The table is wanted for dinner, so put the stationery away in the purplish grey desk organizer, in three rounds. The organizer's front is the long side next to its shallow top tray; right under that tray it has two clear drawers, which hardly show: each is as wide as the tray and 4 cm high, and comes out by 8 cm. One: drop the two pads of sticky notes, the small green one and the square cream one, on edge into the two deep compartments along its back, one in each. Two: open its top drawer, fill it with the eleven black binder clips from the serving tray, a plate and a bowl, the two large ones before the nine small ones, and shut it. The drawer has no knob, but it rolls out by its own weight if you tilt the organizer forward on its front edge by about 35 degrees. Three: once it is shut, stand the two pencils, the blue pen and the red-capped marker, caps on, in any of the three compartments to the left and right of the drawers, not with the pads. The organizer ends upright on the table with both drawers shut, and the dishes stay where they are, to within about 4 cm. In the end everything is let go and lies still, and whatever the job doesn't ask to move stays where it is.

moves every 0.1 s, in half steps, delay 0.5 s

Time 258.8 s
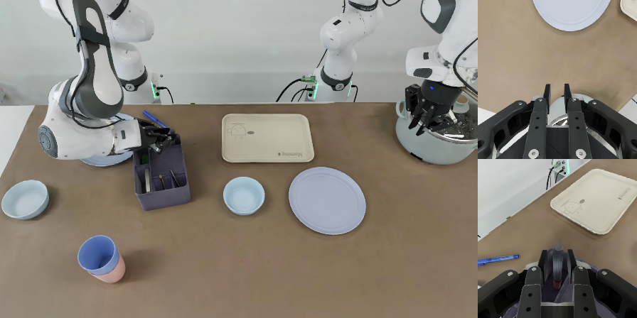C555 R453688406557559557568505427028e400591472 L610651380507600501453502588022e597586499

R518494593465556573500
R513508591467556575513
R507518584471558575513
R507530576477558575512
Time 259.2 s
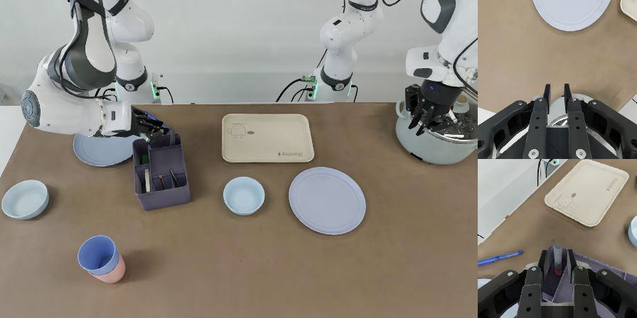C555 R450679404554572544557506418028e400587485 L610651380507600501453502588022e597586499

R507536570481556575500
R509546566487556576500
R510552560491554574500
R510564560499554574500
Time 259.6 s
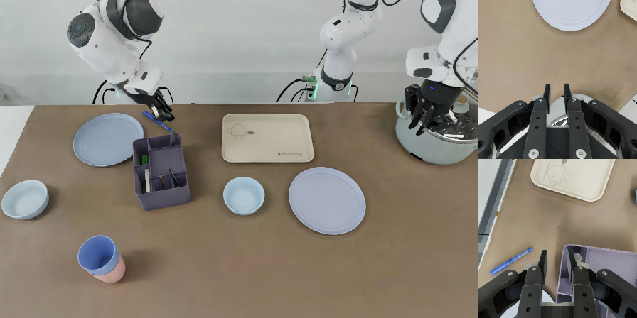C555 R453679416530594518531508405034e403585514 L610651380507600501453502588022e597586499

R514572561507554574500
R524582555513552567500
R538588548520548559500
R547584534524542543500
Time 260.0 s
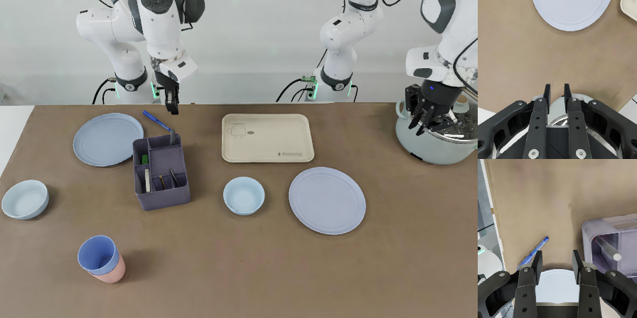C555 R454685428492600505502505400041e408588528 L610651380507600501453502588022e597586499

R553580526527538529500
R553564516525530515500
R546548512522524509500
R538524507516516505500
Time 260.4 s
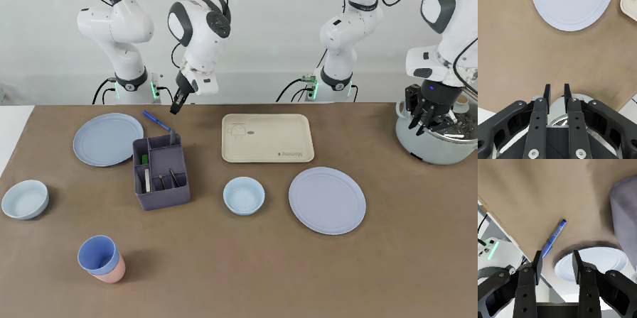C555 R451697439453588507476495403041e415588519 L610651380507600501453502588022e597586499

R532504503508510504500
R526490499502506502500
R522484499
R518484499
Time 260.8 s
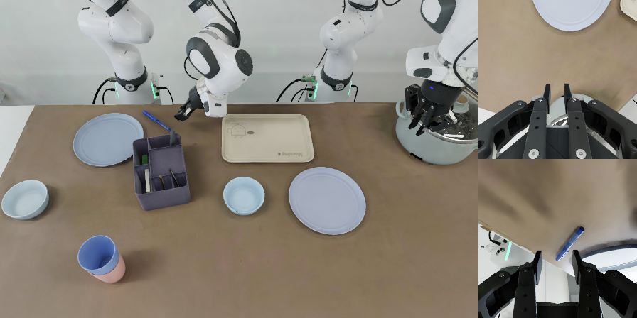C555 R453709444440577522462496408041e413588487 L610651380507600501453502588022e597586499

R516486499
R514488499
R510494498
R506500500
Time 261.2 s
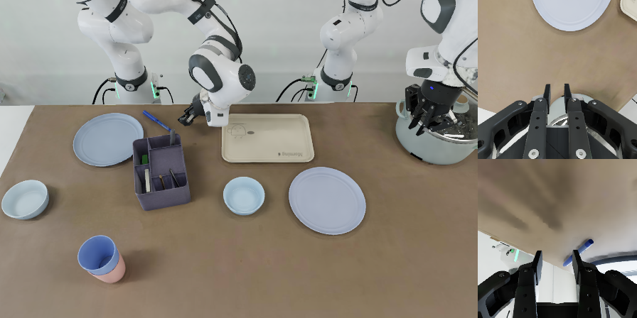C555 R455712445440575528458501409041e411592474 L610651380507600501453502588022e597586499

R504504502
R502506504
R504506504
R504504504
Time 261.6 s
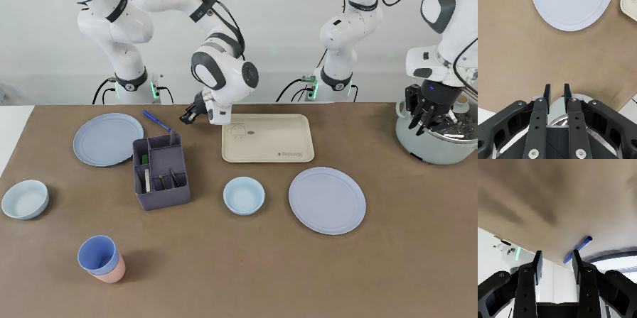C555 R457710444440575527458499409041e412592474 L610651380507600501453502588022e597586499

R502502502
hold
hold
hold
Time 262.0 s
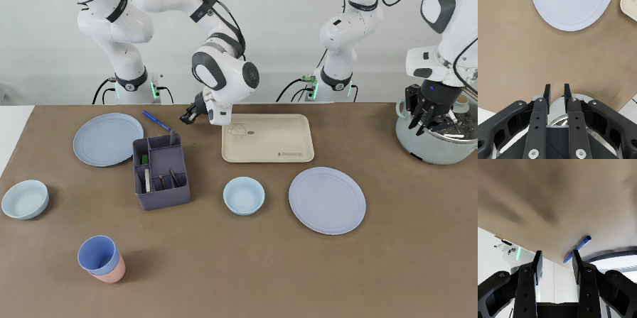C555 R457710444440575528457499410041e412592473 L610651380507600501453502588022e597586499

hold
R486498509
R471498517
R441500526
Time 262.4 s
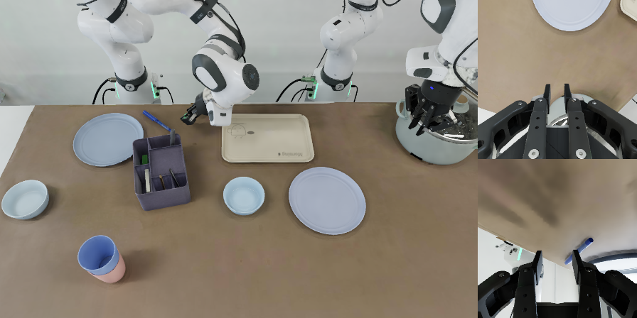C555 R457711444440575529457500410041e412592472 L610651380507600501453502588022e597586499

R409502530
R396504492
R392506454494494500500
R416524445492494500500
R440542446494494498500
R463552465498492498500
R479552481500492496500
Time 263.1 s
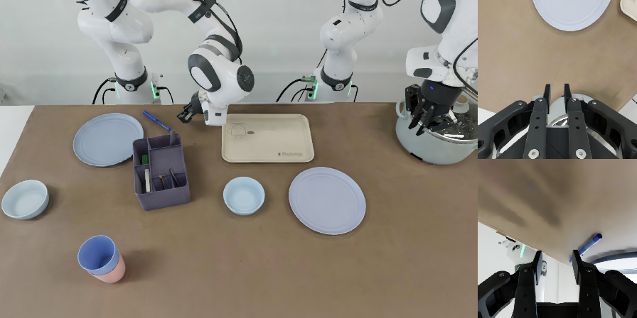C555 R452711447440573533454503411041e411591475 L610651380507600501453502588022e597586499

R488542492500494496500
R494530494
R494520494
R494514494
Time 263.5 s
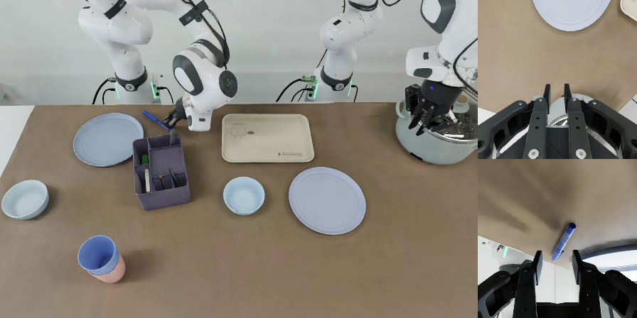C555 R441713441439573530454499411041e410589480 L610651380507600501453502588022e597586499

R492512492496496500500
R492512494496496500500
R494512496
R494510498
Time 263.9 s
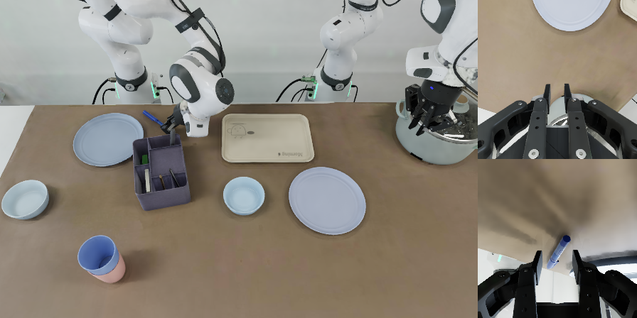C555 R440717440440574531455502411041e409590476 L610651380507600501453502588022e597586499

R496506500498498500460
R498502500500500500460
R500500500500500500460
R500498498500500500476
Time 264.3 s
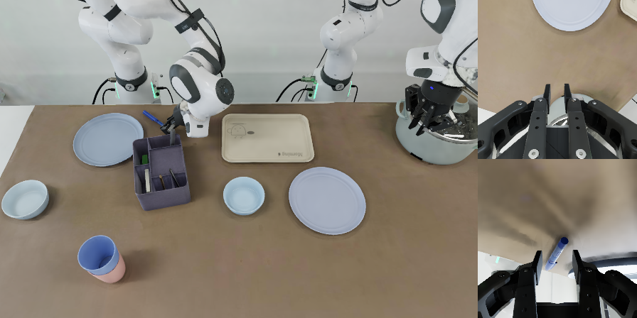C555 R440718439440574530456501410041e409590476 L610651380507600501453502588022e597586499

R500498498500500500490
R500498498500500500490
R500498498500500500490
hold
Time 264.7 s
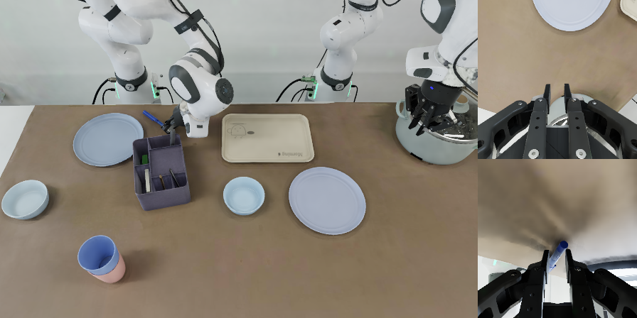C555 R439719439439574529457500410016e409590476 L610651380507600501453502588022e597586499

hold
hold
hold
hold
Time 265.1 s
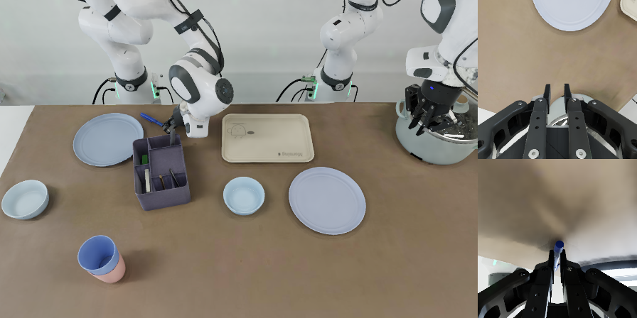C555 R439719439439574529457500410009e409590476 L610651380507600501453502588022e597586499

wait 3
R502480500
R502462500
R500418496498498494491
R496376496496496490491
R491346484489486474491
R487362483483484475491
R483350473473476463491
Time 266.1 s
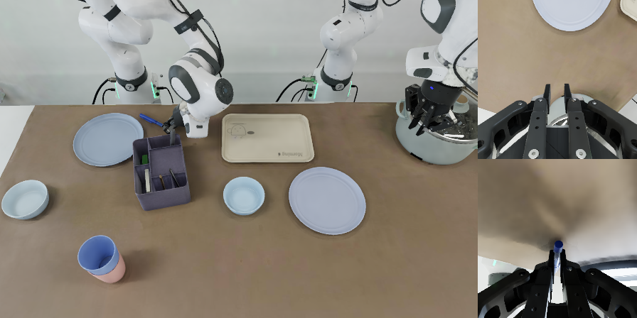C555 R440719439440574528457500410009e409590477 L610651380507600501453502588022e597586499

R481358467468472447491
R484362459467468431491
R486376453467466421491
R490390454471464415491
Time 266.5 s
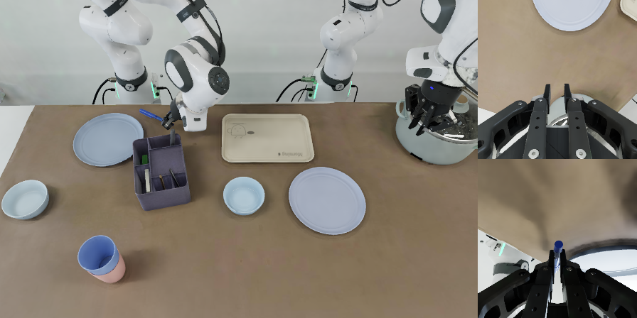C555 R442707436447579530457505410009e411587491 L610651380507600501453502588022e597586499

R498412456475462413491
R504426454481462411491
R508442454485464411491
R512450452489464410491
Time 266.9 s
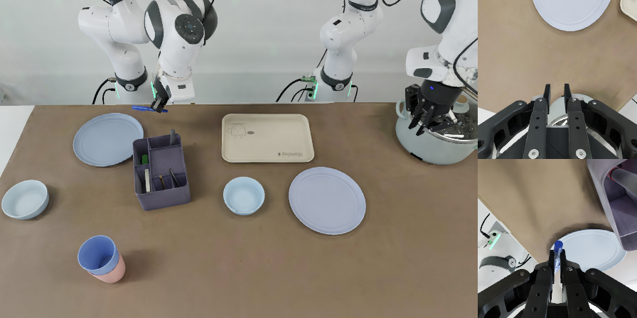C555 R440686428466593514469503405009e414588522 L610651380507600501453502588022e597586499

R514460451493464410491
R518470447497464410491
R520478443503464412491
R522478439509462412491
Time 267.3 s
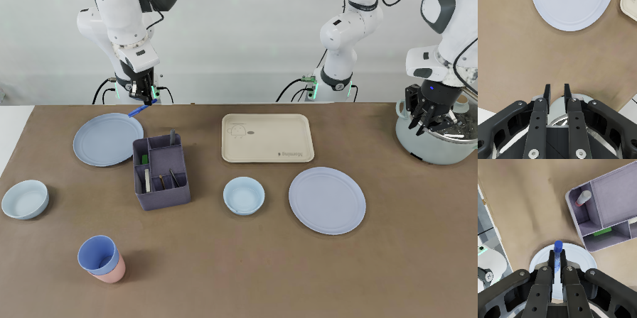C555 R437671420507600501487502401009e406590535 L610651380507600501453502588022e597586499

R522484441511466424491
R518490441508472436491
R520504455506480456491
R521510469501486472491
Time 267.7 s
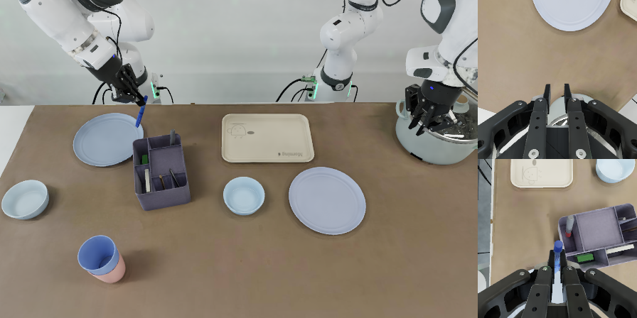C555 R436666413549587502504500400009e398588529 L610651380507600501453502588022e597586499

R523500483499492484491
R522486493496496488491
R520474499496498488491
R518472499494498488491
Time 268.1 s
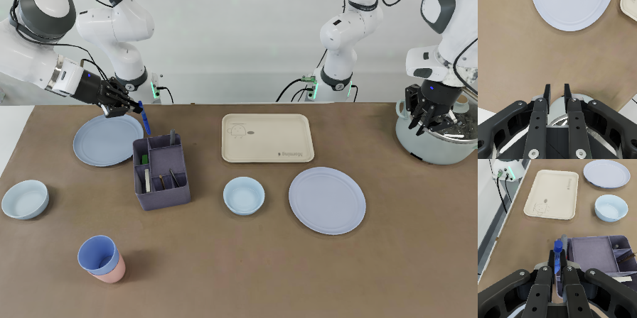C555 R436666406575565515518502402009e393584511 L610651380507600501453502588022e597586499

R516488501494498488491
R516504501494498488491
R512532502496498492491
R512556502498498492491
